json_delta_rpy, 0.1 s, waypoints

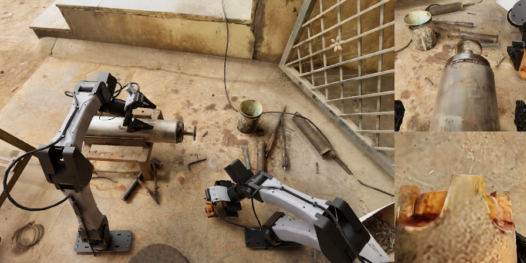R 113 -112 51, -8 57 -82, 99 15 1, 90. L 364 122 282, -2 -90 -43, -100 3 0, 93. Camera -151 -36 938, 56 -1 -83, -2 -100 -1

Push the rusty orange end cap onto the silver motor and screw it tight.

{"right": {"position": {"x": 4.1, "y": 2.9, "z": -5.0}, "rotation": {"roll": -5.7, "pitch": -0.6, "yaw": -2.7}, "grip": 0.51}, "left": {"position": {"x": -0.1, "y": 0.8, "z": 0.6}, "rotation": {"roll": 0.0, "pitch": -0.1, "yaw": -0.1}, "grip": 1.00}}
